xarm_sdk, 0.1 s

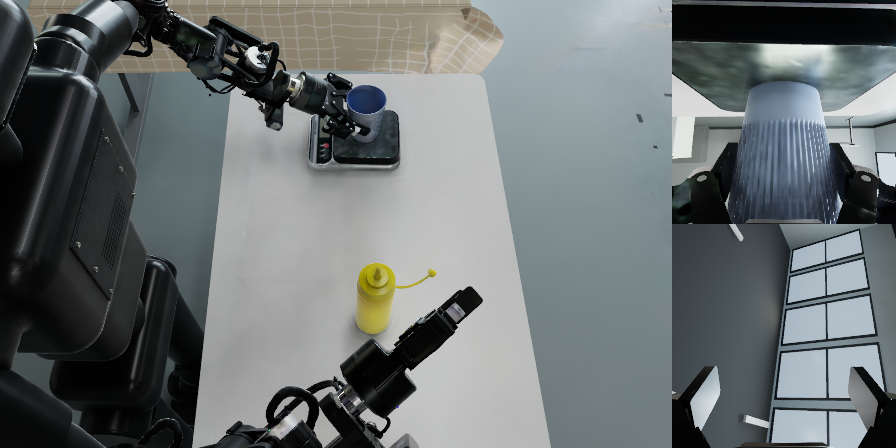R 541 -104 458, 72 61 33, 8 40 -92, 88. L 427 470 88, 85 5 -53, -5 100 1, 72. Camera 402 -407 1088, -2 52 -85, 100 4 0
right.set_servo_cartesian([540.6, -104.3, 458.1, -70.4, 13.7, -45.1])
right.set_gripper_position(850)
left.set_servo_cartesian([426.7, 470.4, 88.4, 179.3, 58.2, -177.8])
left.set_gripper_position(693)

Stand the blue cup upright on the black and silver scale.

left.set_servo_cartesian([412.5, 467.5, 90.4, 179.4, 58.3, -177.7])
left.set_gripper_position(846)
